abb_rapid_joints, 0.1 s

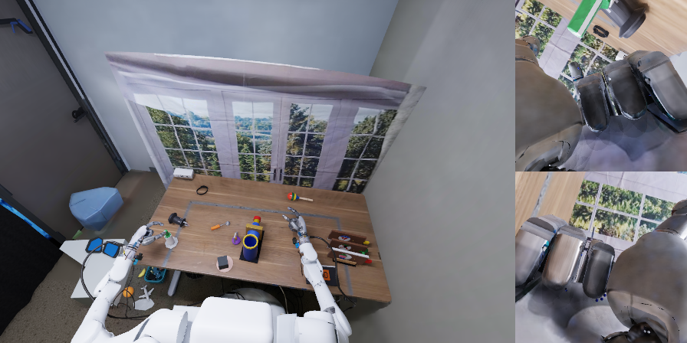R joints -51 -31 -21 -81 36 13 0, 638 -197 163, 45 89 10, -82 36 45, 95, tips -59 -116 225, -58 -230 224, -17 -148 123, 4 -150 118, 19 -160 112. L joints 89 61 -10 -72 -26 -42 0, 478 481 180, 47 -73 -49, 83 56 -5, 41, tips -70 135 225, -72 188 225, -34 144 124, -13 145 122, 3 152 113. Camera -98 -29 1280, 69 1 -72, 5 -100 4
T_ROB_R: MoveAbsJ [-51.3,-30.8,-21.2,-81.0,36.4,13.2,0.2], vmax, fine, tool0;
T_ROB_R: g_MoveTo 95.0;
T_ROB_R: Set_thumb [-59.4,-115.5,224.7];
T_ROB_R: Set_index [-58.0,-230.2,223.9];
T_ROB_R: Set_middle [-16.6,-148.5,122.7];
T_ROB_R: Set_ring [3.7,-149.9,117.7];
T_ROB_R: Set_little [18.9,-160.2,111.9];
T_ROB_L: MoveAbsJ [88.6,61.1,-10.2,-72.0,-26.4,-41.9,-0.3], vmax, fine, tool0;
T_ROB_L: g_MoveTo 41.4;
T_ROB_L: Set_thumb [-70.5,135.2,224.8];
T_ROB_L: Set_index [-72.3,188.1,225.2];
T_ROB_L: Set_middle [-34.3,143.8,124.3];
T_ROB_L: Set_ring [-12.8,145.4,122.2];
T_ROB_L: Set_little [3.4,152.3,113.3];

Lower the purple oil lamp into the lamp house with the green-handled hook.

T_ROB_L: MoveAbsJ [82.0,57.3,-6.4,-59.3,-23.2,-51.1,-2.1], vmax, fine, tool0;
T_ROB_L: g_MoveTo 40.5;
